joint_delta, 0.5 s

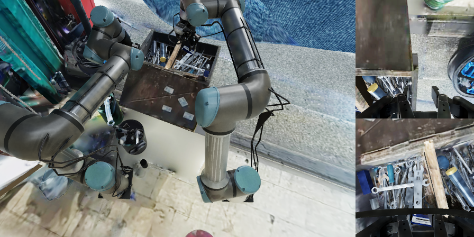R joints 102 -64 56 -82 -90 44, 634 -47 349, 1 -1 -100, 53 85 0, 41. L joints 69 -90 99 -123 -89 -3, 598 231 344, 40 -13 -91, 30 95 0, 49. Camera -175 -9 1088, 47 0 -88, 2 -100 1

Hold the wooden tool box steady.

R508518480506501517499 L498509495493500502499
